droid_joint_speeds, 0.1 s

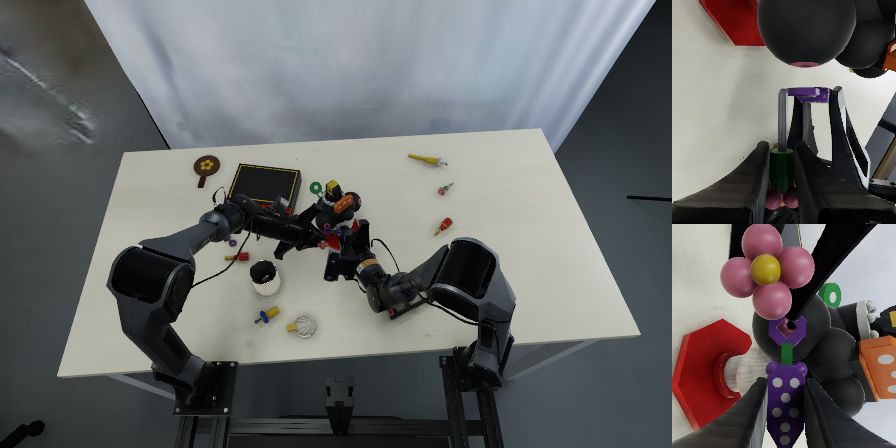R joints 60 108 -33 44 -54 -81, 314 -31 113, 87 32 -36, 45 -24 86, 19. L joints -20 100 -55 -65 48 1, 289 29 139, 8 -71 -70, 36 -64 68, 13. Camera -161 4 934, 53 -2 -85, -5 -100 -1

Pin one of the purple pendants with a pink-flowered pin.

[0.00, 0.00, 0.00, 0.00, 0.00, 0.00, 0.95, -0.06, 0.00, -0.02, -0.06, 0.00, -0.04, 1.00]
